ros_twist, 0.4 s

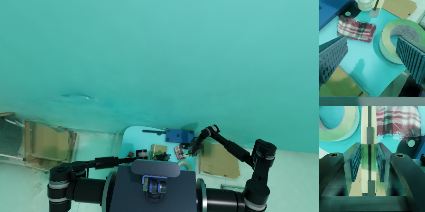R 419 -243 113, -4 13 -99, 95 31 0, 21. L 350 -100 133, 38 -57 -73, -82 -57 2, 65. Camera -120 -20 1572, 56 3 -83, 8 -100 1

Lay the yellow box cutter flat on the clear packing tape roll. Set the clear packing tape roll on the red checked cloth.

right_twist: {linear: {x: -0.197, y: 0.081, z: -0.003}, angular: {x: 0.00, y: -0.01, z: 0.00}}
right_gripper: {position: 0.000}
left_twist: {linear: {x: 0.029, y: 0.139, z: 0.094}, angular: {x: -0.02, y: 0.00, z: 0.01}}
left_gripper: {position: 0.084}
